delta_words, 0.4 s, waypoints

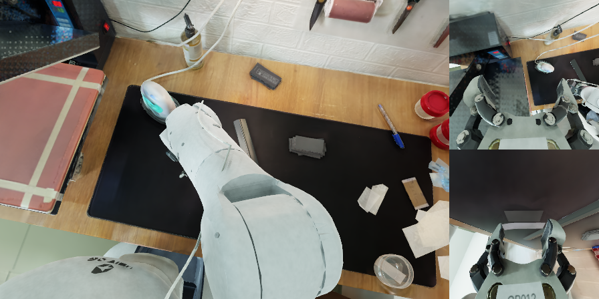R -12 744 156, 19 97 -17, 67 0 74, 79. L -313 387 434, 19 84 51, 94 0 -35, 126. Camera 774, 0 95 31, 100 0 0

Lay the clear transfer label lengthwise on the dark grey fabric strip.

R down 14 tipaway 0 close 2
